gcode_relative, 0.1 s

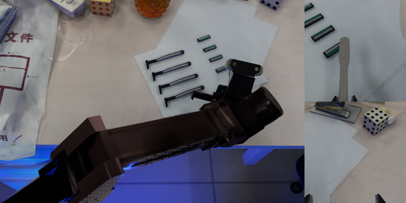R 400 -390 199, 80 18 -57, 22 -98 0, 54. L 356 -222 46, 80 -19 -57, -26 -97 -3, 10. Camera -1 -1 697, 44 -5 -89, -1 -100 5

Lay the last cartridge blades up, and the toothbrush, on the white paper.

T1 G91 G1 X0.0 Y0.0 Z0.0 A0.0 B0.0 C0.0 S55.6
T2 G91 G1 X-0.9 Y0.7 Z-8.0 A0.3 B0.6 C0.1 S0.0
